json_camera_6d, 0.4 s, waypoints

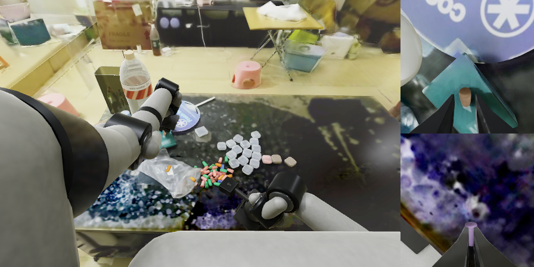R 125 249 591, -19 54 82, 66 -55 52, 5. L -144 -13 805, -11 48 87, 95 31 -5, 21. Base. Camera 611, 0 -70 -72
{"right": {"position": [0.125, 0.249, 0.591], "rotation": [-0.730, -0.636, 0.253, 0.657, -0.548, 0.518], "gripper": 0.005}, "left": {"position": [-0.144, -0.013, 0.805], "rotation": [0.293, -0.819, 0.494, 0.949, 0.311, -0.049], "gripper": 0.021}, "base": [0.000, 0.000, 0.000]}

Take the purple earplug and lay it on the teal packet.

{"right": {"position": [0.130, 0.241, 0.579], "rotation": [-0.734, -0.633, 0.248, 0.649, -0.544, 0.532], "gripper": 0.005}, "left": {"position": [-0.138, -0.028, 0.788], "rotation": [0.295, -0.818, 0.493, 0.949, 0.312, -0.051], "gripper": 0.022}, "base": [0.000, 0.000, 0.000]}
